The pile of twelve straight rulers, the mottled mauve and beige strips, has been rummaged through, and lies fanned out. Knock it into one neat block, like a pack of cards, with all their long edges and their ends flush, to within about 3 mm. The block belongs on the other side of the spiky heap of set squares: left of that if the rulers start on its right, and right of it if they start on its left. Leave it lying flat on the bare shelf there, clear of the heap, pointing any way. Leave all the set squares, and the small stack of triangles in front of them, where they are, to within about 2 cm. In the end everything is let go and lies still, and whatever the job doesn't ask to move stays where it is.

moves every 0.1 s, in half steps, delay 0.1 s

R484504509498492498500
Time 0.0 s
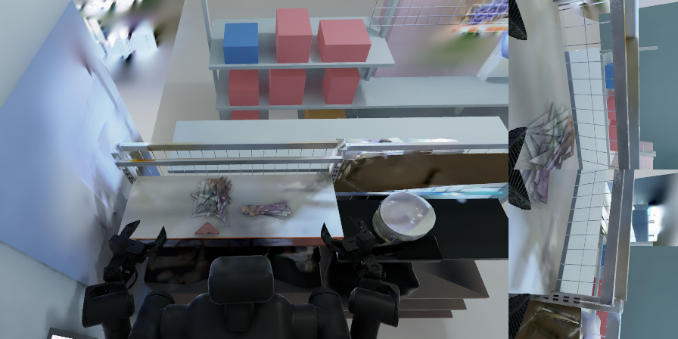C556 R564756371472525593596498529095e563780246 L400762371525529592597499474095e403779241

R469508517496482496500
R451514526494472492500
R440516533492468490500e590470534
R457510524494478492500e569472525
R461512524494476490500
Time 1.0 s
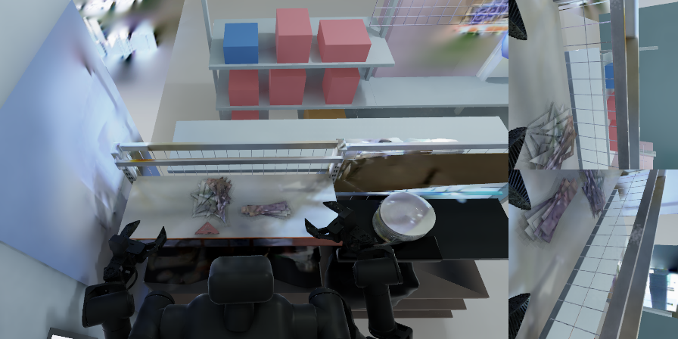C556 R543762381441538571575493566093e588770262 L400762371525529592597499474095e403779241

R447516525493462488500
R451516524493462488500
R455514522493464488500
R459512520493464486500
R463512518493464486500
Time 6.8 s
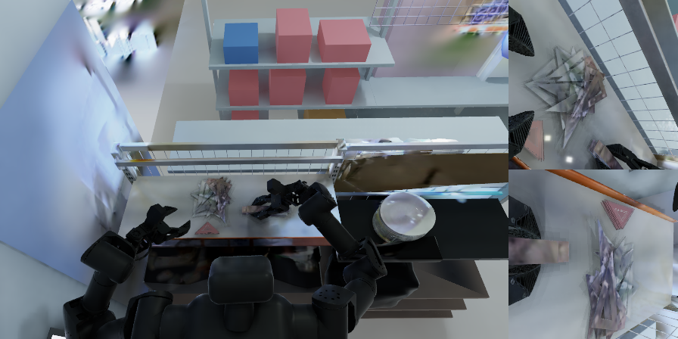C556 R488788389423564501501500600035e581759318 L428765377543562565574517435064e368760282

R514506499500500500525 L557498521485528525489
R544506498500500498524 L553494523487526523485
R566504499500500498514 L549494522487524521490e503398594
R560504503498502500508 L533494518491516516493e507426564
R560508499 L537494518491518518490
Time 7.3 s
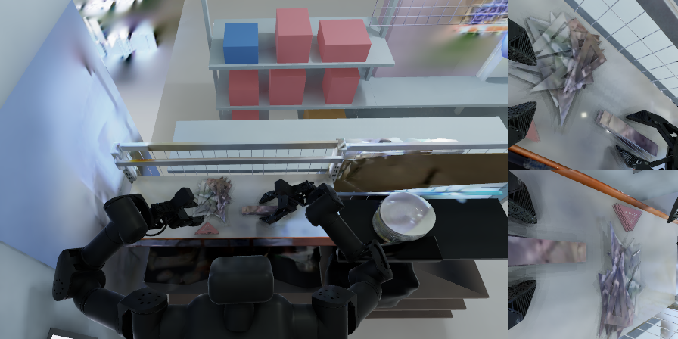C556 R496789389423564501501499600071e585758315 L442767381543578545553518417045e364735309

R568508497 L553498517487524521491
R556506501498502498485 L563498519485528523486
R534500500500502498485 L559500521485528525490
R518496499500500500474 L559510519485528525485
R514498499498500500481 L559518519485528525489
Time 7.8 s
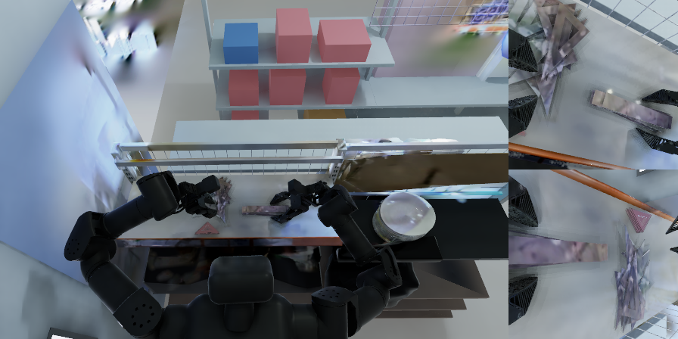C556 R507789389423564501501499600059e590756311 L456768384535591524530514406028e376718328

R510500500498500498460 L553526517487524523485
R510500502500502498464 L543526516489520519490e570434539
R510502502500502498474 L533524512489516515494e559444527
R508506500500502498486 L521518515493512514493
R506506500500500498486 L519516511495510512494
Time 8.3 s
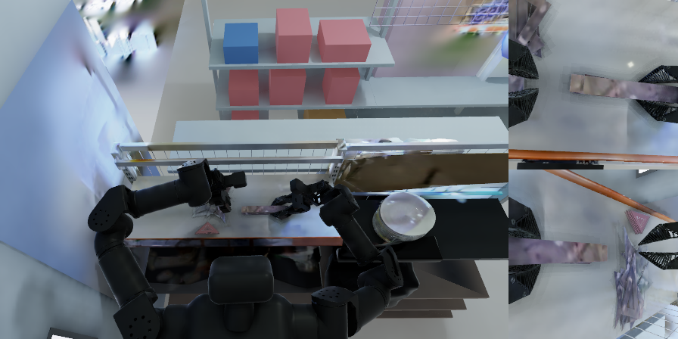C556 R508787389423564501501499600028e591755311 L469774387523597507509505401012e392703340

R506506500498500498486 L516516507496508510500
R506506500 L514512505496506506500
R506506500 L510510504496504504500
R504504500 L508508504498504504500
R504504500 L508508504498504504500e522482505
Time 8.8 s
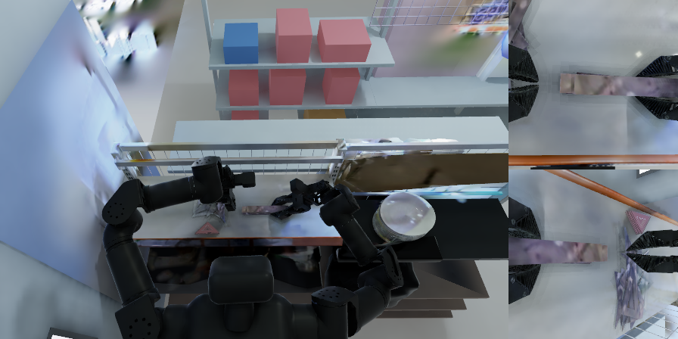C556 R509787389423564501500499600028e591755311 L472777389517599502503502400004e401700343

R504504500 L510508504498504504500e522482503
R504504500 L506506508500504506500
R504504500 L506504502
R504504500
R504504500
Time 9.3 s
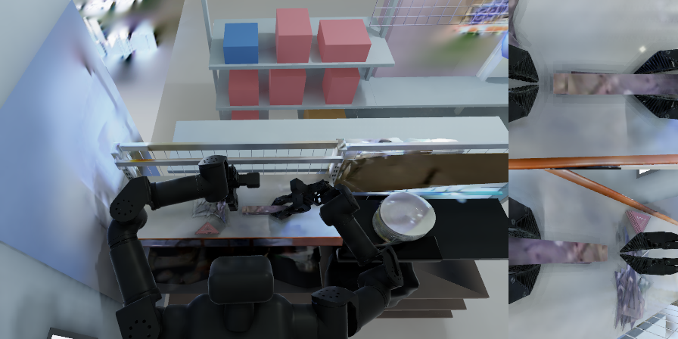C556 R509787389423564500500500600028e591755311 L474779389514599500499500400004e405698344

R504504500
R504504500
R504504500
R504504500
R504504500
R504504500
R504504500
R504504500
R504504500
R504504500
R504504500
R504504500
R504504500
R504502500 L500504500
L500506500
R502502500500500500518 L500510500
R498502500500500500518 L500512500
R516502499500500490515 L500514500
R530500497499500482507 L500514500
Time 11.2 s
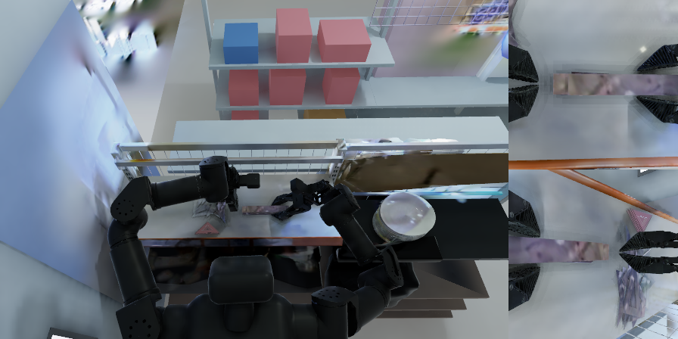C556 R510788390424565501501500600041e591754311 L474781389514599500499500400004e405699344

R554498499499500472500 L500514500
R566498499500500468500 L500514500
R546496500501500478500 L500510500
R538496500501500482500 L500508500
R538498498501498480500 L500508502
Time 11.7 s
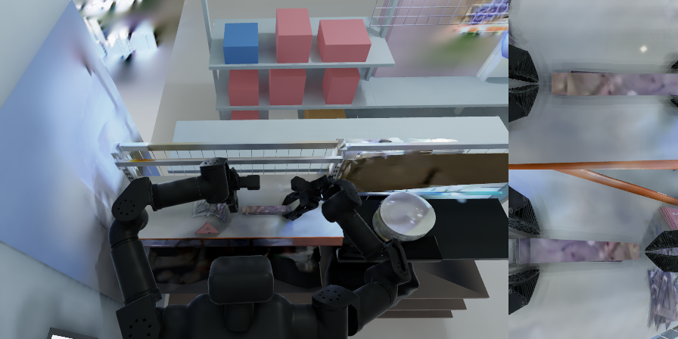C556 R522788389440580501502500600045e595748313 L474783389514599500499500400004e405700345

R538496498501498480500 L500508500
R528496497501498484500 L500508500
R522496499507500482495 L500508500
R518494501511502481495 L500510500
R514494499511500483500 L500510500
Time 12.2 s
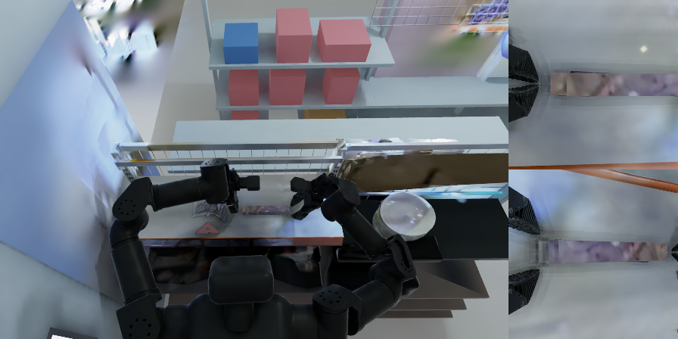C556 R531788389455589504502497600044e597743314 L474785389514599500499500400004e405701345

R508496500519502481486 L500510500
R502494500525504477487 L500512500
R496496496527502475478 L500512500
R500500500500500500483 L500500500
R500500500500500500489 L500500500
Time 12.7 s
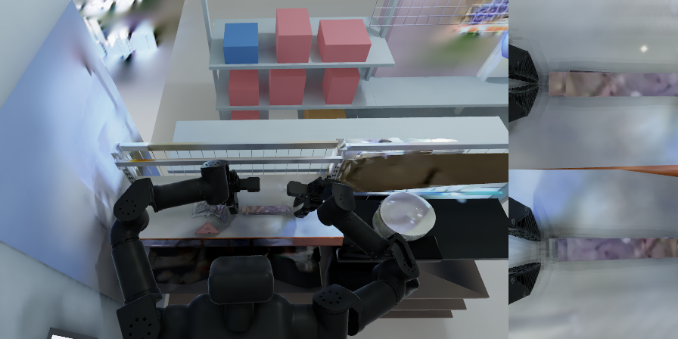C556 R534787390465593512504488599025e598741313 L474787389514599500499500400004e405702345

R500500500500500500495
hold
hold
R498496498506500494500 L502504500
R498492498515500489500 L502504500
R494492496510498492500
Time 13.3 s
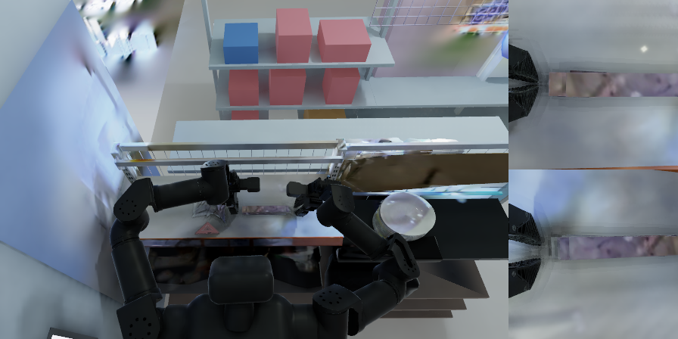C556 R535787391468593516505485599017e599741313 L474787389514599500499500400004e405703345

R490492496515500487492 L502502502
R492490498525500479493 L502504500
R482492491527496479493 L500508500
R488496493525498479500 L500512500
R486498493513498489500 L500508500
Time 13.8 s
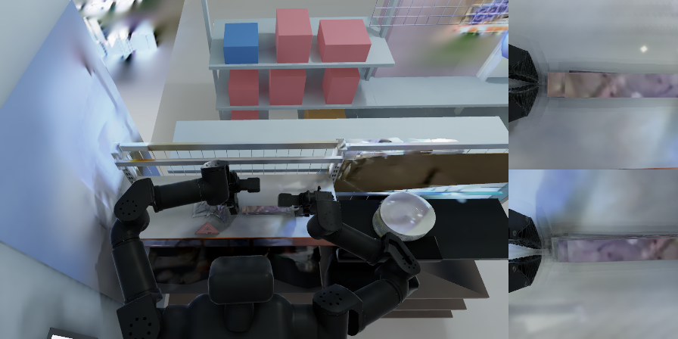C556 R535786391484593534503466594008e599740313 L474788390514599500499500400004e405703345

R486498493 L500506500
R490496498 L500506498
R490496498 L498506498
R490496498 L498506498
R490496498 L498506498
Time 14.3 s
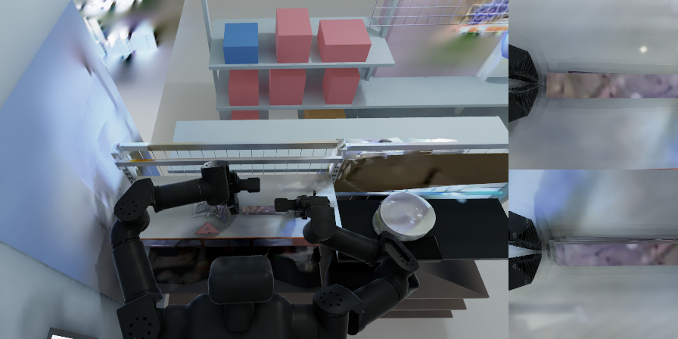C556 R534786390487592537502463593006e599739314 L475788390514599500499501400004e405703345

R494496500 L498506498
R496498500 L498506498
L498506498
L498506498
L498506498
L498506498
L498506498
L498498498
R498500500 L498492498
R498502500 L498496498
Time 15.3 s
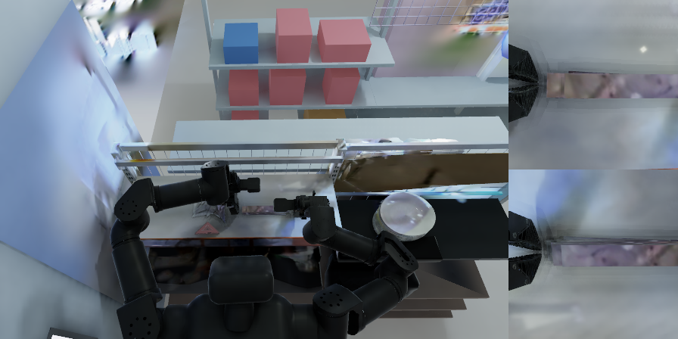C556 R533786390487592537501463593006e598739314 L475788390514599500499501400004e405703345

R498504500 L498502498
R488506499 L510506496
R476510501 L522510497
R470506501 L530506497
R474506499 L526506497
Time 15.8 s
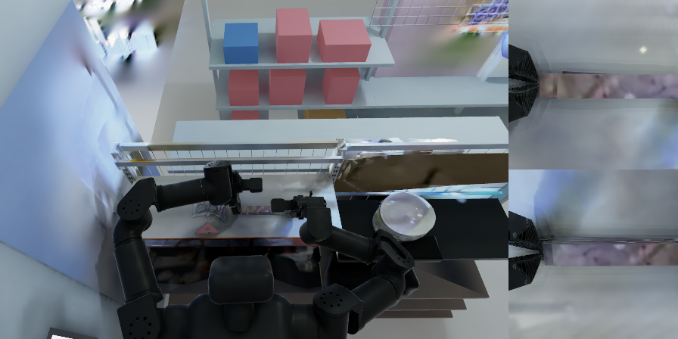C556 R530786390487592538501462592006e597740316 L477788390514599501499501400004e407704346

R484506497 L516506495
R486506497 L512506495
R486506497 L514506495
R484506497 L516506495
R490506496 L512506493
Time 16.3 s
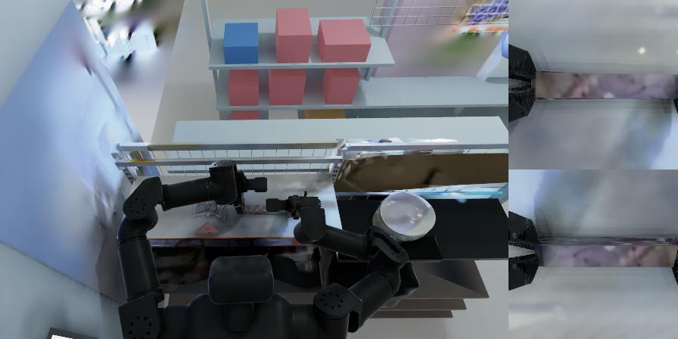C556 R526786391487592538501462592006e594740319 L481788390514599501500501400004e411704347

R490506496 L512506493
R486506495 L514506493
R484506497 L516506493
R490506498 L510506492
R492506496 L508506492
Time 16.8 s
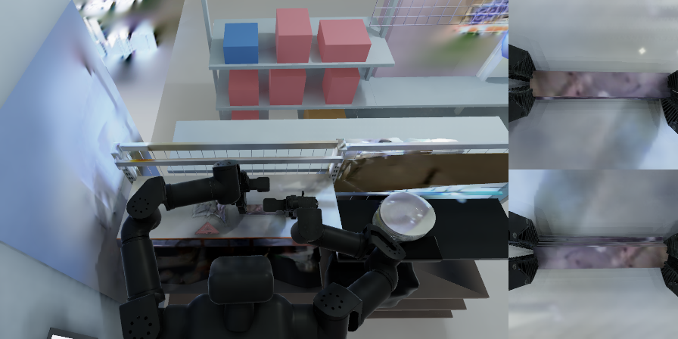C556 R524786391487592538502462592005e592740321 L483788390513599501500501400004e413704347

R492506494 L508506492
R492506494 L508506492
R492506494 L508506492
R492506494 L508506492
R492506494 L508506492
R492506494 L508506492
R492506494 L508506492
R492506494 L508506492
R492506494 L508506492
R492506494 L508506492
R492506494 L508506492
R504502496 L496500494
R514496497 L484496495
R514496497488498507510 L484500495498502494522
R510498498479498515510 L490502500499500488522
R510500502475500517519 L496504498499500486538
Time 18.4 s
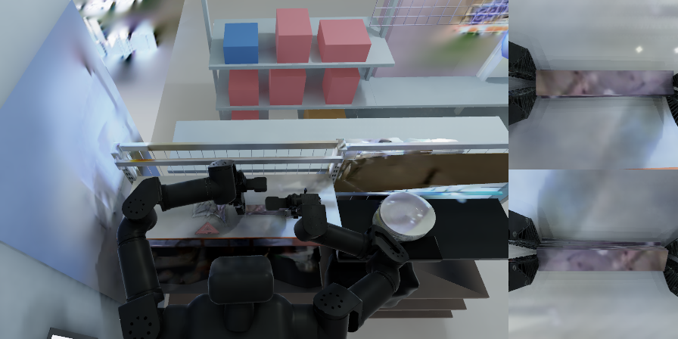C556 R525786390482593532500468595010e594740320 L481788390517599500499500400015e409705347

R510504500475500517514 L496506498499500486528
R506504502475500519520 L528504495499500480518
R504508502475498519514 L558502495499500474506
R504510502475498517520 L574500494499502470500
R506514500473500517515e496492510 L570500495497500470500
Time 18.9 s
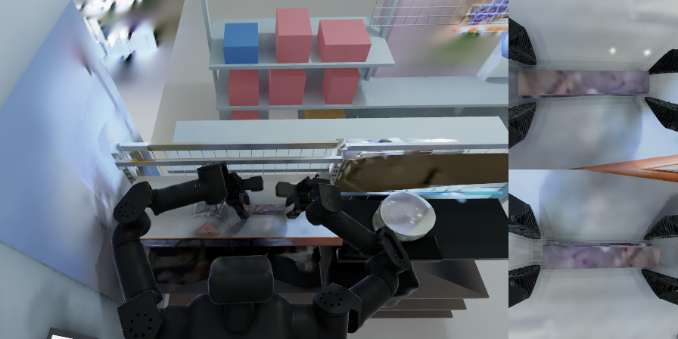C556 R526786389467594509500491600036e594742318 L489788390535594500499501400047e403711345

R484508503485500527510e502504494 L568502495497498472500
R467500510498502536500 L570502497499498472500
R462504502498502538500 L548506496499500484500e508542500
R458510496498502540500 L524510495e514528503
R468514498499502524500 L514506495
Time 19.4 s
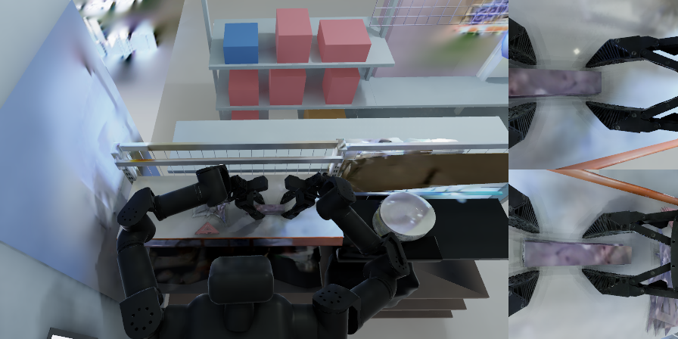C556 R518786390441580501499499600048e593746316 L504789389552585501499501400047e403721345

R484522497496502506500 L504504498
R492512500498502500490 L498504500498500500491
R500506502500502500490 L496504500498500500490
R504502500500500500467 L494504500500500500466
R506502500500500498471 L492502500500500502470
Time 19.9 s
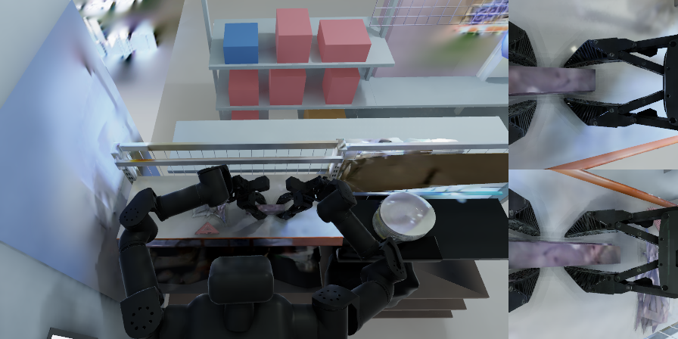C556 R514788389435576500500500600037e592750314 L506788389554584499499500400037e404722345

R506504500500502498479 L492506502500498502479
R506506502500502498486 L492508502500498502485
R506506502500502498486 L492508500500498502485
R506506502500502498486 L494508500500498502485
R508506502500502498514 L494508500
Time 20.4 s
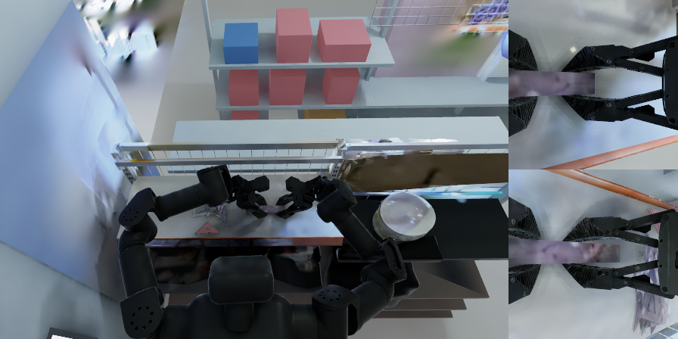C556 R514787389435576500500499600028e593750314 L506788389554584500499500400028e404722345

R508506502500502498512 L494506500
R508504502498502500523 L494506500
R502500498498500500517 L494506500
R510478496498498500513 L494494500
R518454497500498500506 L494482500
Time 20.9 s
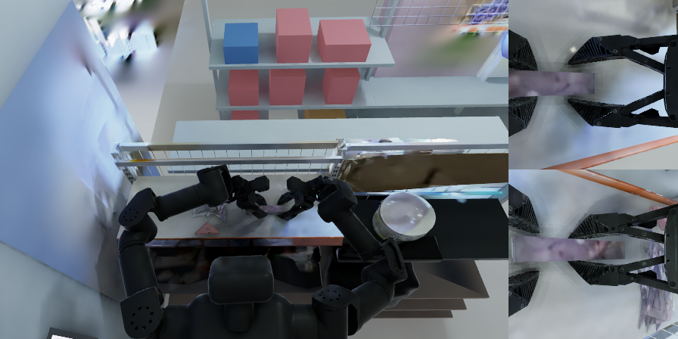C556 R516788389436577500501500600050e593749314 L505788389554584500499500400028e404722345

R530420503502500502507 L496458500
R538402502502500502506 L504438500
R534414506504500500506 L508428502
R524436503 L508430500
R508466500 L508454500
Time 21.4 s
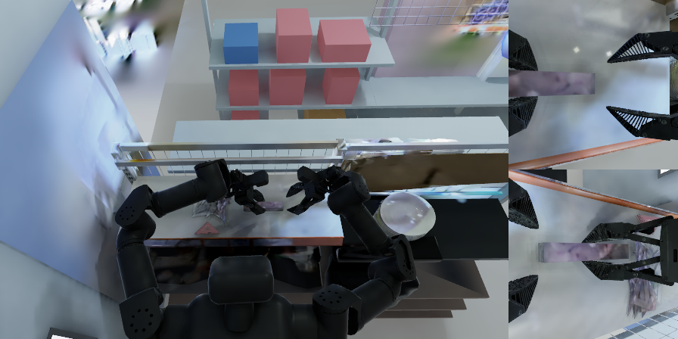C556 R524772389436577500501501600059e597742315 L503778389552585500500499400028e404717346

R500484500 L508478500
R496492498 L506492498
R496494498 L506492498
R496494498 L506492498
R496494498 L506492498
R496494498 L506494498
R498496500 L504496498
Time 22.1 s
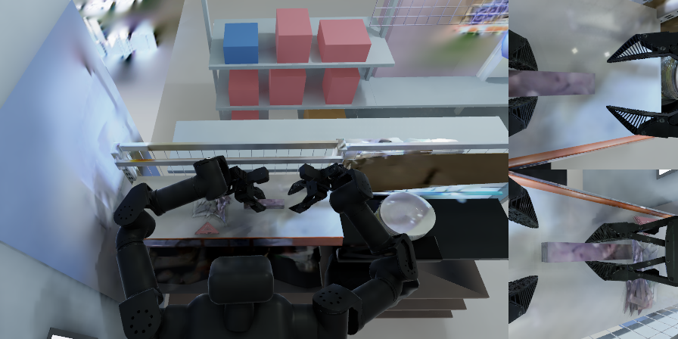C556 R525769389436577501501500600060e597741315 L504775389553585500500500400028e404715346

hold
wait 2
L474500501500494500490
L448500501500488500490
L428502505500484500490
L426502500500484500490
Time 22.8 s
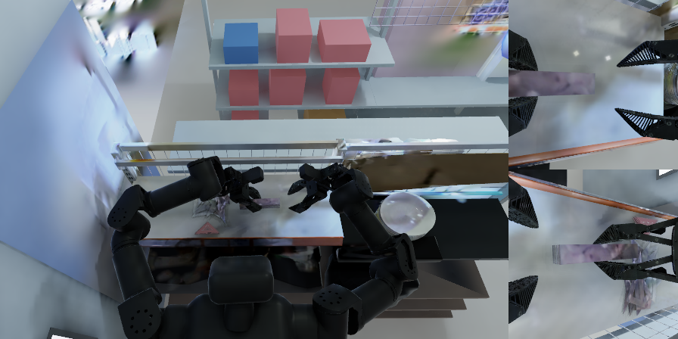C556 R525768389436577501501500600060e597741315 L498774389553585503505500400028e399715344

L424502500500482500490
L448502499500488500490
L448502501500488500490
L436502501500484500490
L422504504500482502490
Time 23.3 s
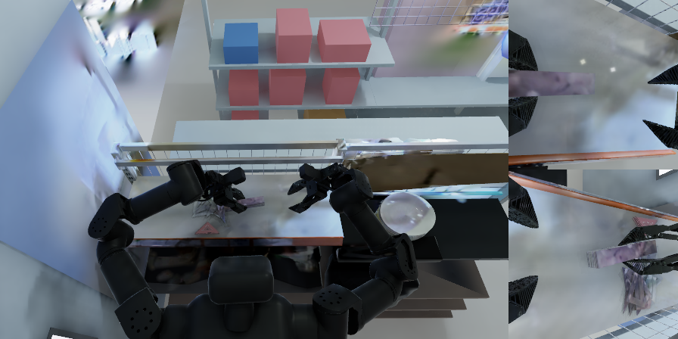C556 R525768389436577501501500600060e597741315 L482774390553585510518500402028e387717337

L450504500498488502490
L450502500500488500490e469512474
L436502499500486500490
L422504502500482500490
L448504501500488500490
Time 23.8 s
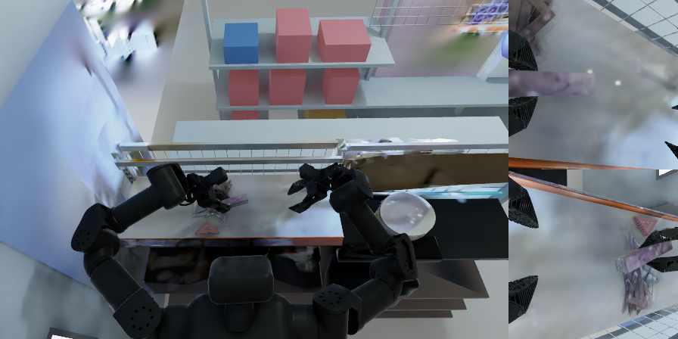C556 R525768389436577501501500600060e597741315 L466774390551585517531500405028e377718330

L446504499500486500490
L436502499498484500490
L422502502498482502490
L448502499500488502490
L448504499500488500490
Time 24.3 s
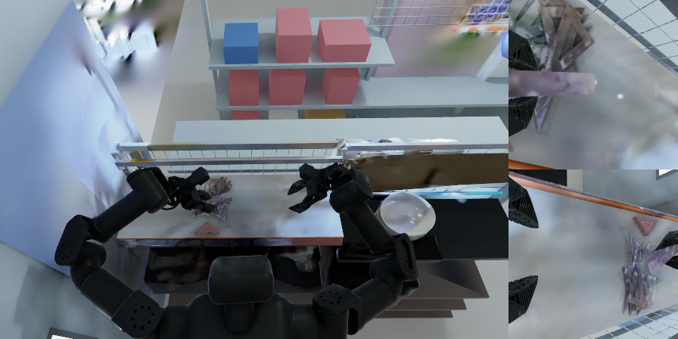C556 R525768389436577501501500600060e597741315 L451773391548585523543500410028e368718321

L436504499500484500490
L420504502500482502490
L448502499500488500490
L448502499500488500490
L436502499500484500490
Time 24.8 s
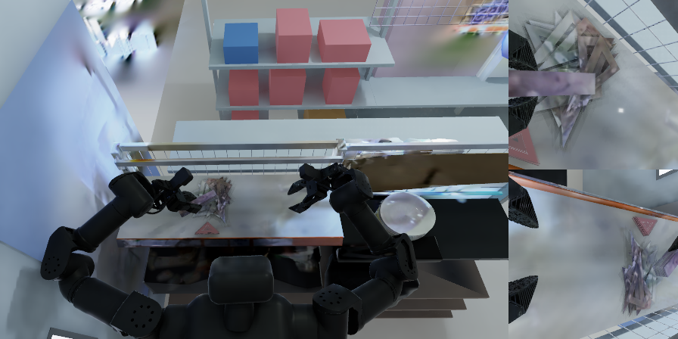C556 R525768389436577501501500600060e597741315 L437773391545585529553500415028e362718312

L422502500500482500490
L448504499500488500490
L446504499498488502490
L434502501498484502490
L420502502500480500490
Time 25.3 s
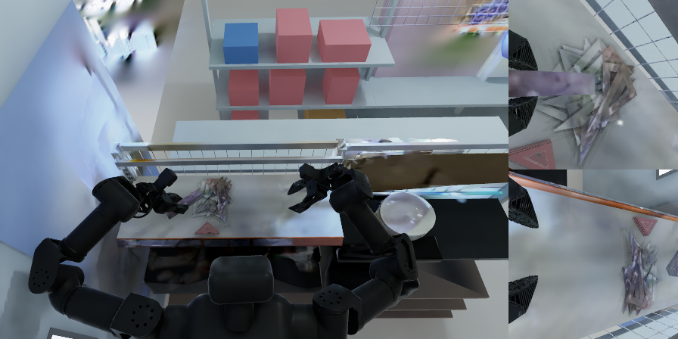C556 R525768389436577501501500600060e597741315 L422773391541585533563500422028e358717303

L446502501500486500490
L444506499500488500490
L434508501500486500490
L418510500498480502490
L450510498498488502490
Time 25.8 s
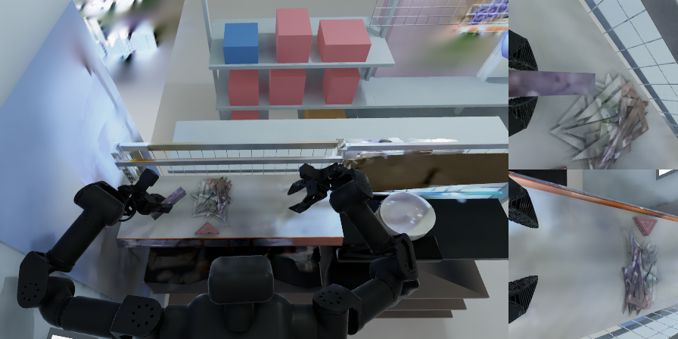C556 R525768389436577501501500600060e597741315 L406773392536584539573500432028e355715295

L454524498498492500490
L446540497498492500490
L436546495498490502490
L454548494498494500490
L466552494
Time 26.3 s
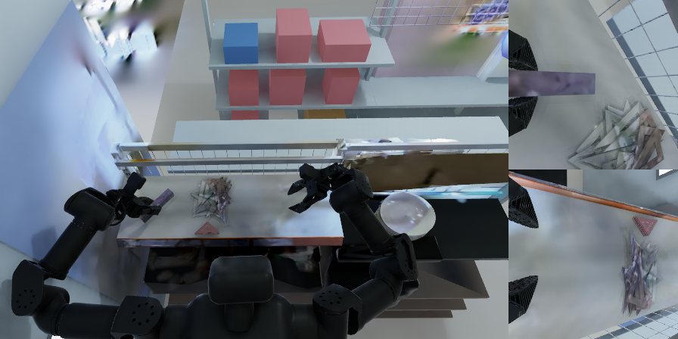C556 R525768389436577501501500600060e597741315 L394779393533584542578501437028e353715290

L480546493
L490536494
L494524496
L492520496
L492512498
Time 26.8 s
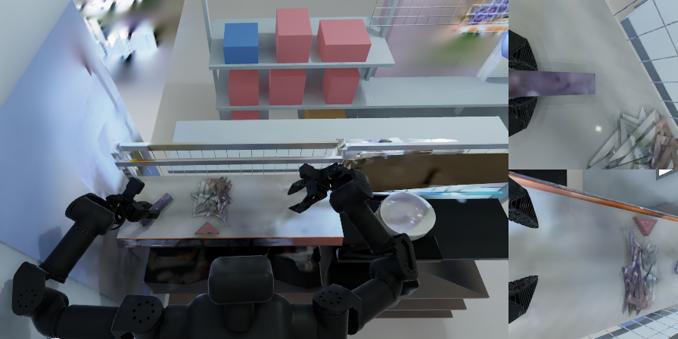C556 R525768389436577501501500600060e597741315 L391787392534584542578500437028e353716288

L492508498
L494504498498498502514
L494504498498500502511
L496500498500500500522
L498498498500500500517
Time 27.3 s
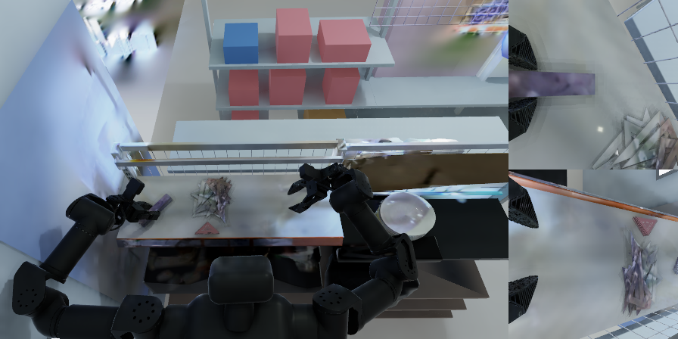C556 R525768389436577501501500600060e597741315 L390788392533585541578500437038e353716288

L494480494500500502513
L492458490500500502507
L490426490500500500507
L489408487500500500505
L488420495502500500505
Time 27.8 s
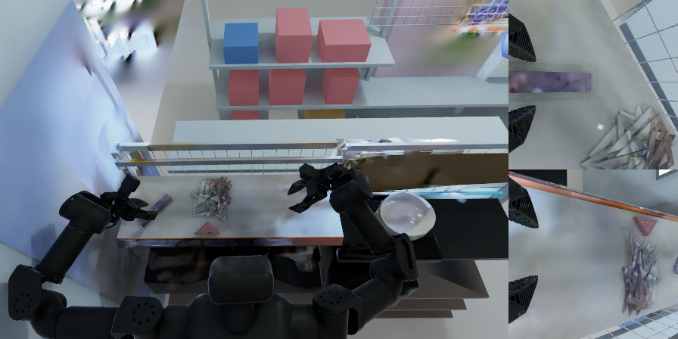C556 R525768389436577501501500600060e597741315 L389778389533585540578499437055e353715287

L492442498
L496474496
L498490500
hold
hold
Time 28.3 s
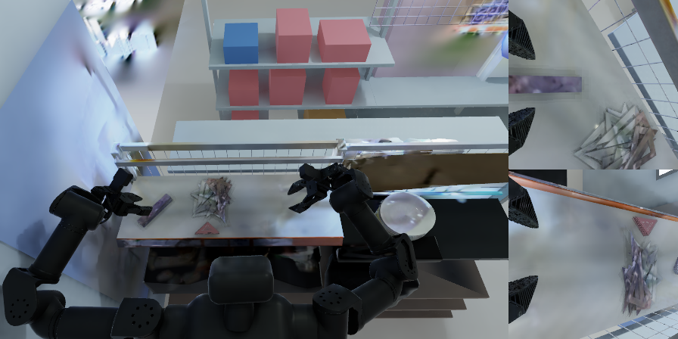C556 R525768389436577501501500600060e597741315 L388768389534585541578500437059e353713286

hold
hold
hold
hold
hold
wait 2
